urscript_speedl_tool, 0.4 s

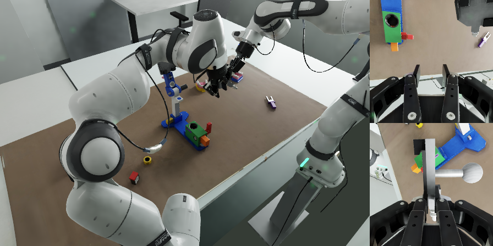R 208 593 905, -49 73 -48, -13 49 86, 11. L 146 552 737, 25 94 23, 71 -34 62, 42. Camera 868, 0 70 71, 100 0 0

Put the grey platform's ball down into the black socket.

speedl(in_tool([0.016, -0.086, 0.048, 0.27, 0.23, 0.61]), a=5) # right
rq_move(255) # right
speedl(in_tool([0.001, -0.001, 0.000, 0.00, 0.00, 0.00]), a=5) # left
rq_move(131) # left
